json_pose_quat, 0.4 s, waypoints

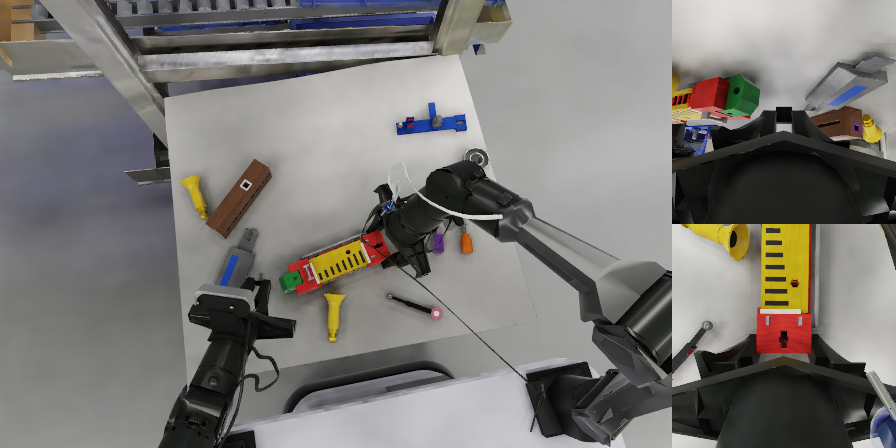R 309 -31 20, -9 37 -92, 98 21 -1, 50. L 273 187 51, 73 -31 -61, 33 94 -8, 14. Camera 161 84 750, 27 -6 -96, -19 -98 1
{"right": {"position": [0.309, -0.031, 0.020], "rotation": [0.156, -0.618, -0.761, -0.120], "gripper": 0.050}, "left": {"position": [0.273, 0.187, 0.051], "rotation": [0.430, 0.133, 0.886, -0.111], "gripper": 0.014}}

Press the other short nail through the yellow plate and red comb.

{"right": {"rotation": [0.156, -0.617, -0.762, -0.120], "gripper": 0.008}, "left": {"position": [0.294, 0.180, 0.086], "rotation": [0.371, -0.082, 0.904, -0.198], "gripper": 0.000}}
